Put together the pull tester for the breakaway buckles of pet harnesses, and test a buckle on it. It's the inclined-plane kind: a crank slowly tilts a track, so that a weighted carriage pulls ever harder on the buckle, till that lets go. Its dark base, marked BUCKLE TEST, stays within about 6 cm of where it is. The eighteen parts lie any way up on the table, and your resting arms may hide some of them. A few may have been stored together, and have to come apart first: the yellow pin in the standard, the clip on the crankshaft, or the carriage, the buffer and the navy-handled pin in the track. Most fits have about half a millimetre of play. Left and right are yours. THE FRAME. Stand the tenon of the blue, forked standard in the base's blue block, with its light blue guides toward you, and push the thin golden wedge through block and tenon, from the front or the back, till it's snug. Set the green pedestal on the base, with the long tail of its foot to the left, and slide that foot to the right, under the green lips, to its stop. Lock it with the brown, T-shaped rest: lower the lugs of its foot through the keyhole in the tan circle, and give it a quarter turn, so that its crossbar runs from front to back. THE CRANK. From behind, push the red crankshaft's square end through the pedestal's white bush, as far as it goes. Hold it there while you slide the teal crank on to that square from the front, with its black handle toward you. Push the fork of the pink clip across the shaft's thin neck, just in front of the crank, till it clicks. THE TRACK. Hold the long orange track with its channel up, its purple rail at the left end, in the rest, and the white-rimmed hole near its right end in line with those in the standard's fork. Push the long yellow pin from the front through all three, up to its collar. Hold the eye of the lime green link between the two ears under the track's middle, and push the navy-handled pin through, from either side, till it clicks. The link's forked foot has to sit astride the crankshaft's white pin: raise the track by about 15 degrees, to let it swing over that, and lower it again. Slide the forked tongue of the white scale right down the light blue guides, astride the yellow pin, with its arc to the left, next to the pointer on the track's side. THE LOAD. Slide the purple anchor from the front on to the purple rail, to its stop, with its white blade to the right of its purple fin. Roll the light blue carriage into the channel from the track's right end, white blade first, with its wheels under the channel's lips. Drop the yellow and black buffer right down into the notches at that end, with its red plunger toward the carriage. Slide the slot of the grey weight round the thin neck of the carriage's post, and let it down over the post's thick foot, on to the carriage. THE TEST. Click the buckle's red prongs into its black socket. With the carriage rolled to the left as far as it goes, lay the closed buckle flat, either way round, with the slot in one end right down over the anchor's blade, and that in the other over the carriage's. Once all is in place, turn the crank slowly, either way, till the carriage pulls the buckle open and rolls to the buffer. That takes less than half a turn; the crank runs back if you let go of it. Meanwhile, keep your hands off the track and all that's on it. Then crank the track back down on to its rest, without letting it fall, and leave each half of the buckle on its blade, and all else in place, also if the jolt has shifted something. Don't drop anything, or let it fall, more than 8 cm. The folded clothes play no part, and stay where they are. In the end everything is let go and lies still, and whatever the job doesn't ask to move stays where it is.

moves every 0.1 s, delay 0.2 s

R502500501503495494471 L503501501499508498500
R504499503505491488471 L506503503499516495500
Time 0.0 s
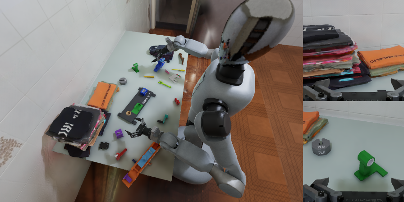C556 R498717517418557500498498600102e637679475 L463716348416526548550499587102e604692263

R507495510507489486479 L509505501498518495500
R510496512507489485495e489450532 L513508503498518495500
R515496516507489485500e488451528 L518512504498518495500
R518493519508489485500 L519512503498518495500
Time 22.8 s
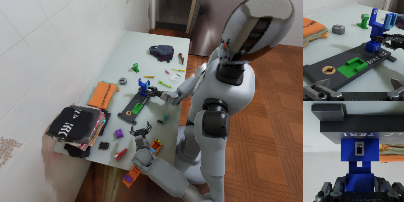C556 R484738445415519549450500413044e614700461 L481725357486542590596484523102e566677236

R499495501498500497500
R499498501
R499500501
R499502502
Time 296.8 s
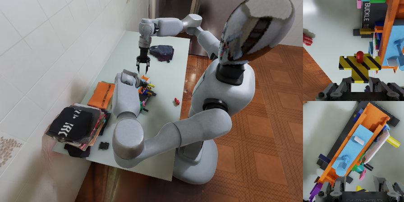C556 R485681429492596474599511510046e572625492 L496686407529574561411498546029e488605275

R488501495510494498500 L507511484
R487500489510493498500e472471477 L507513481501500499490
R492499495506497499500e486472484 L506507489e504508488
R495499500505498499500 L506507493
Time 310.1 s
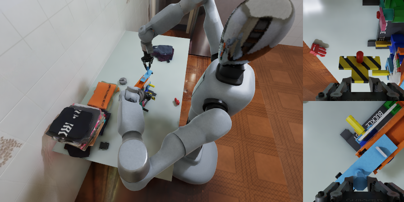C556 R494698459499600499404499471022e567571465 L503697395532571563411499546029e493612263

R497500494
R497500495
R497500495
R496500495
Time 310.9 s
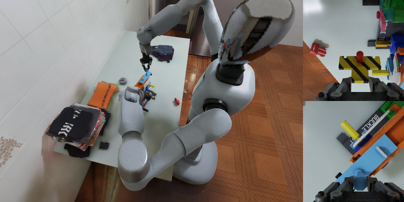C556 R492698455499600499404499471022e565572463 L503697395532571563411499546029e493612263

R497501495
R497501495
R496500493
R496500493
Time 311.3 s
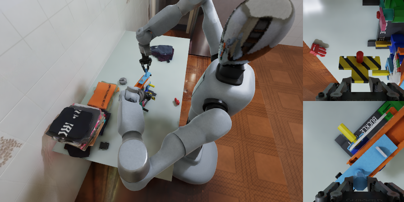C556 R491698453499600499404499471022e564572462 L503697395532571563411499546029e493612263

R497500494e498504503
R497500495e499505504
R496501494
R497500496
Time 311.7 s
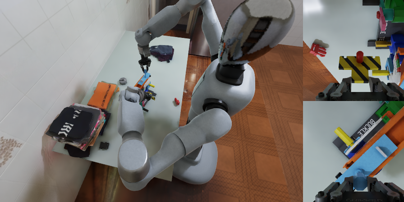C556 R490698451499600499404499471022e562572462 L503697395532571563411499546029e493612263

R497500496
R496500494
R497500495
R497500495
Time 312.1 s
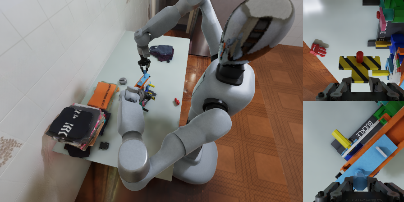C556 R489698449499600499404499471022e562573462 L503697395532571563411499546029e493612263

R497501495
R497500495e499505504
R497500495e499506505
R496501494
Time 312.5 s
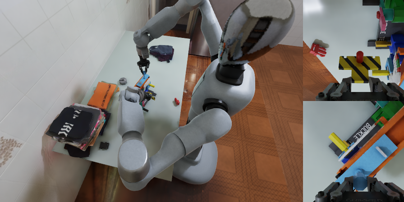C556 R488698447499600499404499471022e560573461 L503697395532571563411499546029e493612263

R497500495
R497500495
R496500494
R497500495
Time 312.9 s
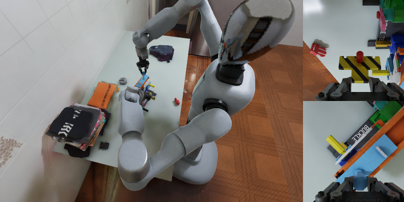C556 R487698445499600499404499471022e560574462 L503697395532571563411499546029e493612263

R497500495e498505504
R496501494e498506504
R497501495
R497500496
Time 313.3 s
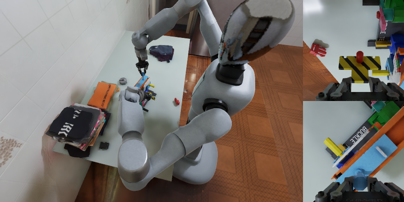C556 R485698443499600499404499471022e559575462 L503697395532571563411499546029e493612263

R496500494
R497500494
R497501495
R496501494e498506504
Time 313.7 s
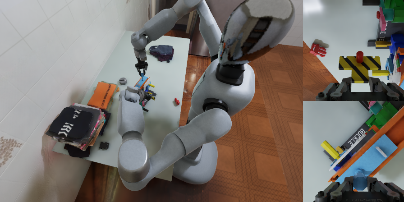C556 R484698441500600499404499471022e557576462 L503697395532571563411499546029e493612263

R496500494e498506505
R497501494
R497501496
R497500496
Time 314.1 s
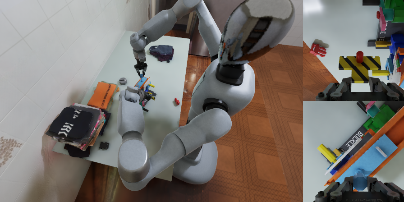C556 R483698439499600499404499471022e556578462 L503697395532571563411499546029e493612263

R497500495
R496501494
R497501495e498506504
R497500495e498507505
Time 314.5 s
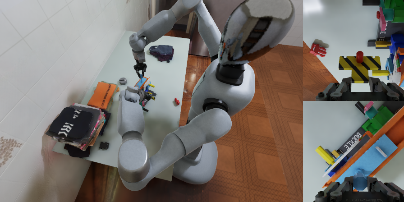C556 R482698437499600499404499471022e555578462 L503697395532571563411499546029e493612263

R497501494
R497501495
R497501495
R496500494
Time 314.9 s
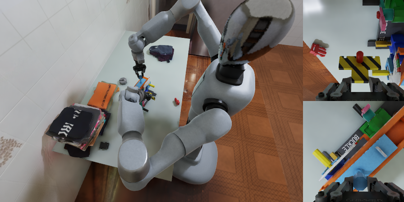C556 R481698435499600499404499471022e554580463 L503697395532571563411499546029e493612263

R497500495
R497501495e498507504
R497501495e497508505
R497501495
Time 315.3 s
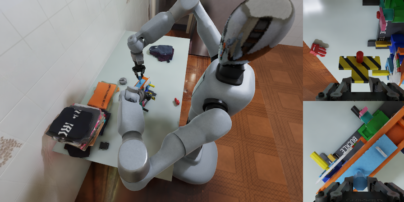C556 R480698433499600499404499471022e553580462 L503697395532571563411499546029e493612263

R497501496
R496501495
R497501495
R497501495e497506503
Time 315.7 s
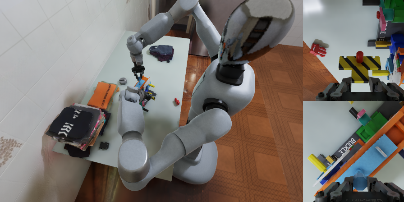C556 R479698431499600499404499471022e552582463 L503697395532571563411499546029e493612263

R496501494e497508504
R497501495
R497501496
R497501495
